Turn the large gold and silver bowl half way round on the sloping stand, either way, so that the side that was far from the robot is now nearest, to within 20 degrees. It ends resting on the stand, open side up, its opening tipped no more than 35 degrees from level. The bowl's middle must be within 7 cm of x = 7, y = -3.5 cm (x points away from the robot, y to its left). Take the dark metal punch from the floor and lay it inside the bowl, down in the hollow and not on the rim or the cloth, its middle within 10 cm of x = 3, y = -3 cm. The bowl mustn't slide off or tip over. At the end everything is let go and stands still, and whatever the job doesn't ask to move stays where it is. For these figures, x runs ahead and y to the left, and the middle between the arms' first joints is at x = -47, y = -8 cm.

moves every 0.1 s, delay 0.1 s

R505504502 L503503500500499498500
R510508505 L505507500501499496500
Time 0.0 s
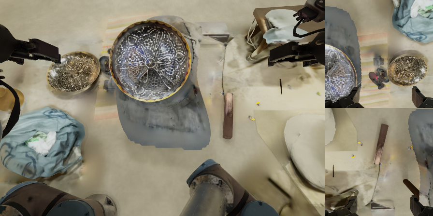C562 R580587328498588548400497502088 L425582327502587549400501502088

R524521512499502500492 L513516500502497489488
R537532518498503500492 L520525500504495483488
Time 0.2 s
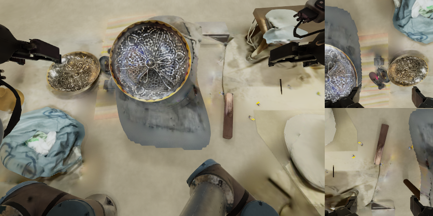C562 R581588328498588548400497502088 L425583327503587549400503502088

R552546526498505500485 L528535500505492475477
R563556531497506499485 L535542499506491470477
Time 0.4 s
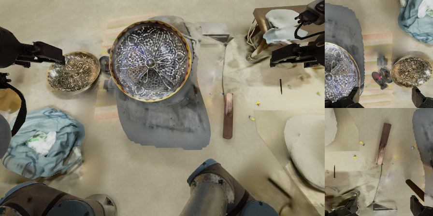C562 R585591330499588547400497503085 L427586327508586550400509500085

R571563535497506499484 L539547499507490466470
R576567537497506499486 L542550499508489464477
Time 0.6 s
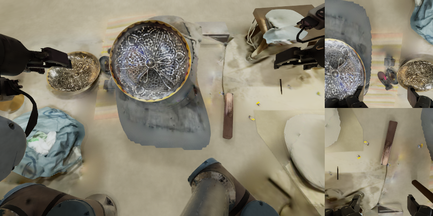C562 R592597334500589546400497506077 L431591327516584553402521496074

R578569538496507500484 L542552500508489463470
R579570538496507500485 L543553500508489463477
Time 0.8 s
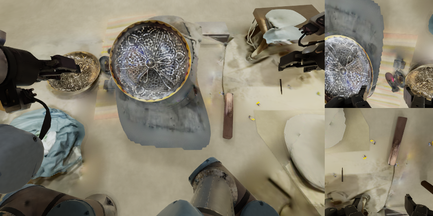C562 R601605338502589545400498508070 L436597327525579556407535493062

R580571538496507500483 L542553502508489463476
R580571538496507500485 L541553504508489463483
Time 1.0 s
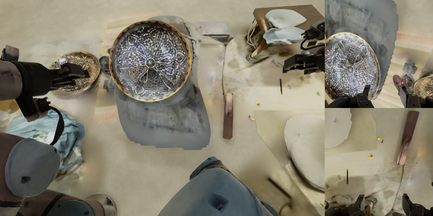C562 R611613343503590544401498511063 L442603328534572560414549490051

R579572538497507499483 L538553507507490465488
R578573539497507499485 L536552510506491468495
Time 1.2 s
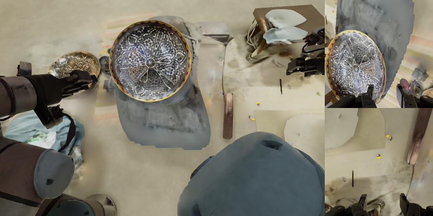C562 R620622347504591542401498514055 L447609329542564565423563488040

R575575540497507499491 L529546512505493476500
R572578540497507499492 L524540514503495483500
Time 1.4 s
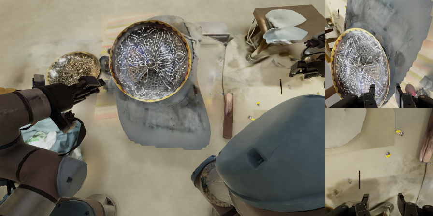C562 R630631352505591541401498517048 L451616330547556568433573487036

R566581541497506499500 L517531512502497489500
R560584541497506500500 L512523511501499494500
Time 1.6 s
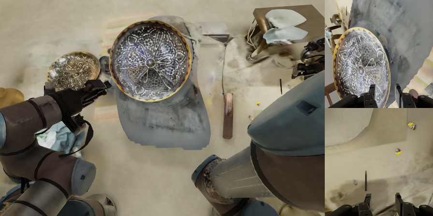C562 R638640357507592539402499520043 L454621332550551570439578487036

R549582538497505500500 L507515507500499497500
R538580536498503500500 L504509505
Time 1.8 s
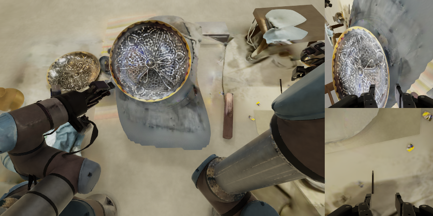C562 R646650361508592538402499522043 L456624333551549571442580487036

R526570531 L502505502
R517562526 L501502501
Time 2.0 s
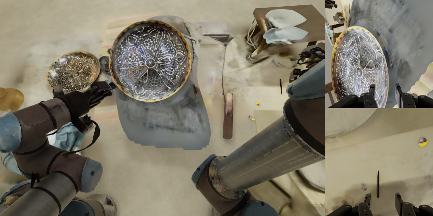C562 R651659366508593537403500524043 L456625334551548571442581487036

R510547520
R506535515
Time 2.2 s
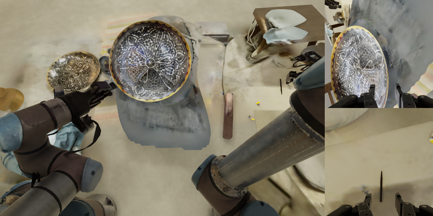C562 R653667369509593536403500524043 L456625334551549571442581486036

R504522510
R502513506
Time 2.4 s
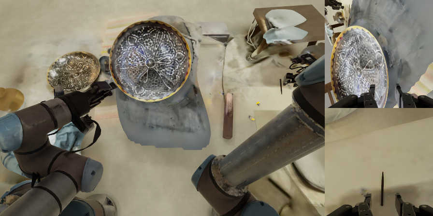C562 R654672371509593536403500524043 L456625334551549571442581486036

R501507503
R501503502
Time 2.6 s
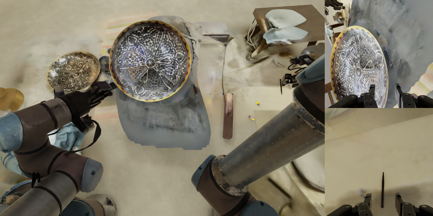C562 R654674372509593536403500524043 L456625334551549571442581486036

hold
hold
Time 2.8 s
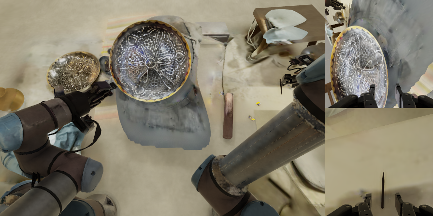C562 R654674372509593536403500524043 L456625334551549571442581486036

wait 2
R501504504500500500493 L501503503
R501508506500501500493 L503506505
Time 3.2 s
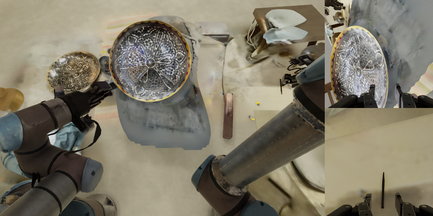C562 R655674372509593536403500524043 L456625334551549571442581486036

R502517510500501500482 L506512510
R503523514500501500482 L509517514
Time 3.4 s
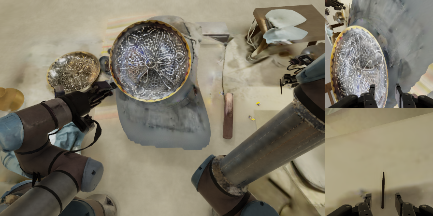C562 R655675372509593536403500524040 L457626335551549571443581486036

R503526514500501500487 L511519518500500500494
R502527513500501500488 L513519520500500500494
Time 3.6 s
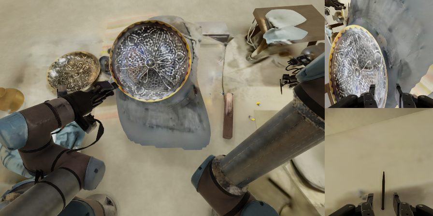C562 R655677374509593536403500525031 L458627336551549571443581486036

R502522510 L513517519500500500494
R501517507 L513514518
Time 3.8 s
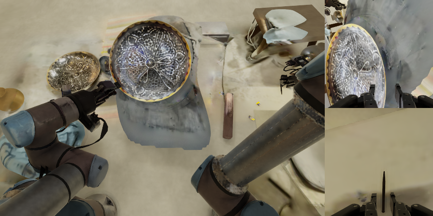C562 R655681376509593536403500525025 L459630338551549571442581486035

R501512504 L510510515
R500508502 L508507512
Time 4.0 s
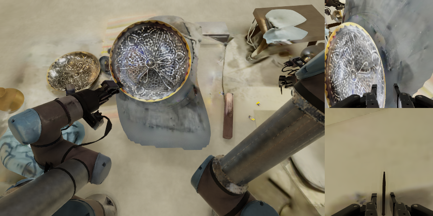C562 R656683377509593536403500525024 L461632340551549571442581486030

R500505501500500500495 L506505508500500500494
R500504500500500500495 L504503506500500500494
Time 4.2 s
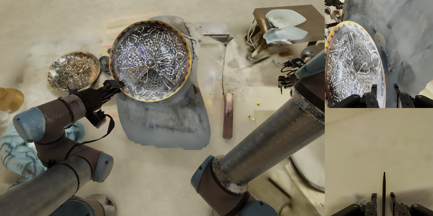C562 R656684377509593536403500525024 L462633342551549571442581486030

R500502500500500500476 L503502504500500500470
R500501499500500500476 L502501503501500500470
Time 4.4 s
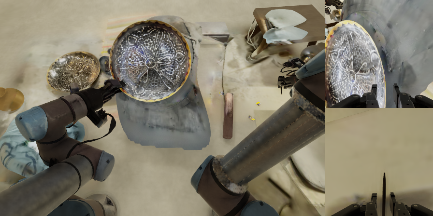C562 R656684377509593536403500525022 L462633342551549571442581486029

R500501499500500500480 L501500502501500500472
R500501499500500500481 L501500502501500500476
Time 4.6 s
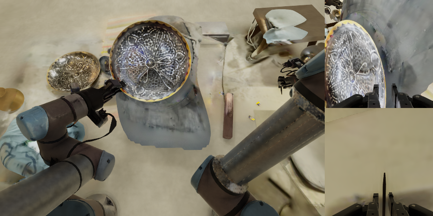C562 R656685377509593536403500525012 L462633343551549571442581486021

R500501499500500500495 L500500501500500500483
hold
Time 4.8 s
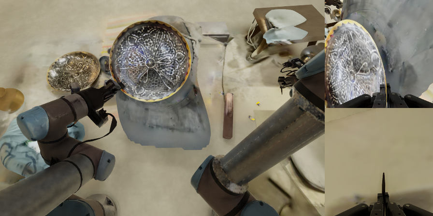C562 R656685377509593536403500525005 L462633343551548571443581487003

hold
hold
hold
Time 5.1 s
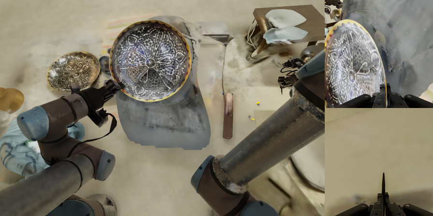C562 R656685377510593536403500525005 L462633343551548571442581486004

hold
R499497498 L500498499
